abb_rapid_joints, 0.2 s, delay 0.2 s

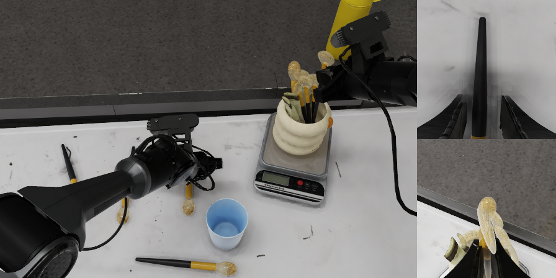R joints -1 98 -76 45 32 -57, 482 -224 239, 72 36 -59, 45 -89 1, 7. L joints -37 126 -87 17 29 -55, 441 16 18, 46 -12 -88, -3 -99 12, 29. Camera 8 -8 717, 59 -2 -81, -4 -100 0
T_ROB_R: MoveAbsJ [-1.4,97.9,-76.4,44.8,32.1,-57.1], vmax, fine, tool0;
T_ROB_R: g_MoveTo 6.7;
T_ROB_L: MoveAbsJ [-37.4,126.4,-87.2,17.5,29.4,-55.4], vmax, fine, tool0;
T_ROB_L: g_MoveTo 28.8;

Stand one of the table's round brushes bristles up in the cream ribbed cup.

T_ROB_R: MoveAbsJ [-1.2,100.0,-70.8,54.1,28.5,-68.0], vmax, fine, tool0;
T_ROB_R: g_MoveTo 3.1;
T_ROB_L: MoveAbsJ [-37.1,128.1,-88.7,18.5,29.7,-55.6], vmax, fine, tool0;
T_ROB_L: g_MoveTo 0.0;
